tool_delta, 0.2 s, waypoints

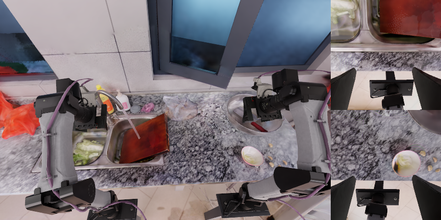R 396 497 383, -5 88 46, 100 2 7, 87. L -310 502 343, -1 89 45, 100 -2 7, 87. Camera 802, -1 75 67, 100 1 0

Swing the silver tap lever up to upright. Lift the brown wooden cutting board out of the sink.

R496480510500500500473 L500500522498507488460
